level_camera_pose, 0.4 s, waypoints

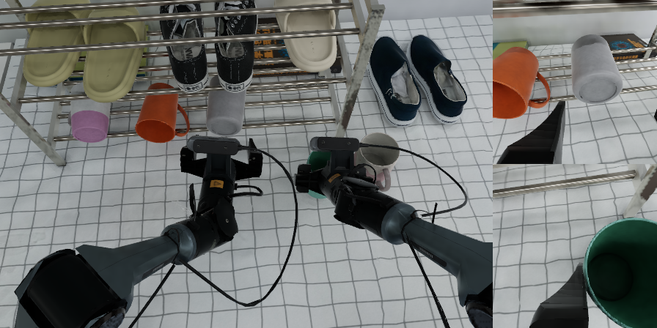R 153 755 379, -4 79 62, 100 7 -1, 79. L -50 701 416, 4 38 92, 100 4 -6, 99. Camera 837, -1 88 47, 100 1 0
R538689345496579562600507499079 L488675354504538592600504494099

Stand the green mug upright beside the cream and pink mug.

R536694349493574566599501510039 L488675354504538592600504494100
